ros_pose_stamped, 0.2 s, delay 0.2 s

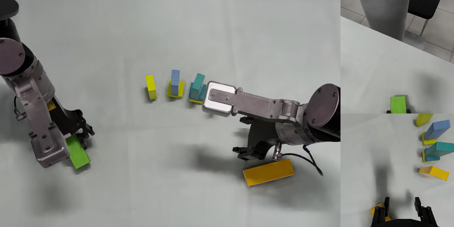R 305 -117 76, 9 37 -92, 96 -26 -1, 49. L 289 193 51, -45 -23 -86, -47 88 1, 29. Camera 149 2 865, 24 2 -97, 0 -100 -2
right_pose: {position: {x: 0.3047, y: -0.1173, z: 0.0762}, orientation: {x: -0.780, y: -0.595, z: -0.151, w: 0.122}}
right_gripper: {position: 0.0489}
left_pose: {position: {x: 0.2890, y: 0.1926, z: 0.0514}, orientation: {x: 0.235, y: -0.936, z: 0.060, w: 0.254}}
left_gripper: {position: 0.0295}

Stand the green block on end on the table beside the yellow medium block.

right_pose: {position: {x: 0.2746, y: -0.1211, z: 0.0780}, orientation: {x: -0.701, y: -0.713, z: -0.008, w: 0.011}}
right_gripper: {position: 0.0490}
left_pose: {position: {x: 0.3140, y: 0.1728, z: 0.0692}, orientation: {x: 0.048, y: -0.997, z: 0.005, w: 0.058}}
left_gripper: {position: 0.0000}
